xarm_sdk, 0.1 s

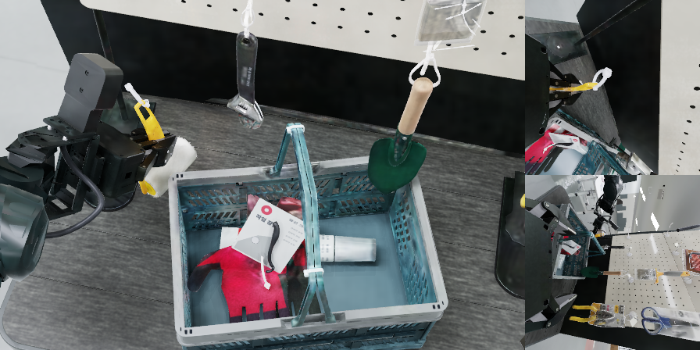R 404 -121 256, 87 50 -1, 49 -87 3, 107. L 631 237 139, 68 -44 -59, -48 -87 9, 9. Camera 155 17 911, 51 10 -86, 19 -98 0
right.set_servo_cartesian([404.0, -121.0, 255.9, 101.6, -88.0, 108.1])
right.set_gripper_position(850)
left.set_servo_cartesian([631.4, 236.9, 138.5, 171.0, -53.1, -21.7])
left.set_gripper_position(69)

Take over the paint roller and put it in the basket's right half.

right.set_servo_cartesian([403.4, -116.8, 265.8, 97.0, -85.6, 114.7])
left.set_servo_cartesian([617.3, 238.6, 170.7, 173.2, -53.5, -25.3])
left.set_gripper_position(0)
